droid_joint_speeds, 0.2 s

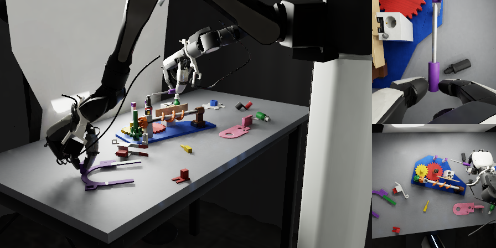R joints -12 -80 78 111 46 -159, 556 -102 115, 2 17 -98, 98 -20 -1, 13, tips -13 -91 78, -13 -52 82, -23 -74 14, -41 -74 7, -58 -73 -5. L joints 71 -46 68 110 27 -97, 394 433 25, -7 -27 -96, 89 41 -18, 10, tips 14 -89 75, 14 -53 75, 18 -72 14, 35 -73 4, 53 -71 -3. Camera -527 1046 492, 64 -71 -31, -74 -67 0

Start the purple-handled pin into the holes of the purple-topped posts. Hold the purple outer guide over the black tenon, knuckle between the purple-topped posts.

[-0.10, -0.03, 0.05, -0.08, -0.05, 0.11, 1.00, 0.000, 0.000, 0.000, 0.000, 0.000, 0.000, 0.000, 0.000, 0.000, 0.000, 0.000, 0.000, 0.000, 0.000, 0.000, 0.00, 0.00, 0.00, 0.00, 0.00, 0.00, 1.00, 0.000, 0.000, 0.000, 0.000, 0.000, 0.000, 0.000, 0.000, 0.000, 0.000, 0.000, 0.000, 0.000, 0.000, 0.000]
